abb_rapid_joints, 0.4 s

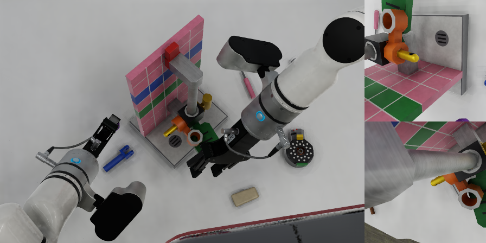R joints 50 95 -137 -64 98 61 24, 276 -16 126, -19 52 -83, 4 -85 -53, 36. L joints -11 -102 137 89 8 -30 67, 389 141 93, 67 -28 -69, -42 63 -66, 22. Camera 100 55 831, 35 -6 -93, -16 -99 0
T_ROB_R: MoveAbsJ [50.2,95.5,-137.0,-63.7,97.9,60.7,24.3], vmax, fine, tool0;
T_ROB_R: g_MoveTo 36.4;
T_ROB_L: MoveAbsJ [-11.2,-101.5,137.1,89.1,8.3,-30.5,66.8], vmax, fine, tool0;
T_ROB_L: g_MoveTo 21.8;

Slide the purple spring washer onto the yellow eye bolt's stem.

T_ROB_R: MoveAbsJ [50.1,95.4,-137.0,-64.0,97.9,60.6,24.5], vmax, fine, tool0;
T_ROB_R: g_MoveTo 37.3;
T_ROB_L: MoveAbsJ [-0.9,-104.2,133.9,89.0,11.2,-19.3,62.9], vmax, fine, tool0;
T_ROB_L: g_MoveTo 0.0;
